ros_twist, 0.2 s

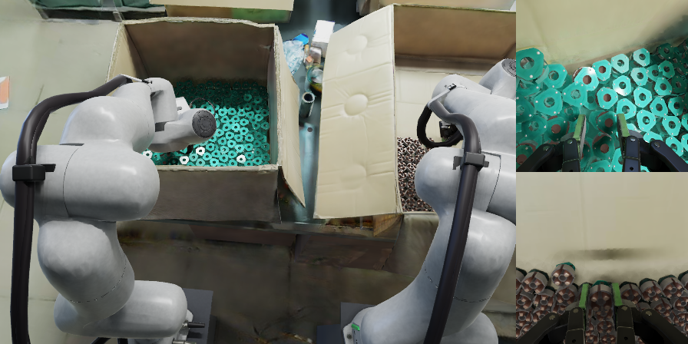R 584 -530 95, -4 -1 -100, 0 -100 1, 29. L 534 368 77, 30 51 -81, 95 -25 20, 41. Camera -18 38 1163, 38 2 -92, 8 -100 1

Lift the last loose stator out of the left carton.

right_twist: {linear: {x: -0.003, y: -0.001, z: 0.001}, angular: {x: 0.00, y: 0.00, z: 0.00}}
right_gripper: {position: 0.000}
left_twist: {linear: {x: 0.003, y: 0.001, z: 0.000}, angular: {x: 0.00, y: 0.00, z: 0.00}}
left_gripper: {position: 0.040}
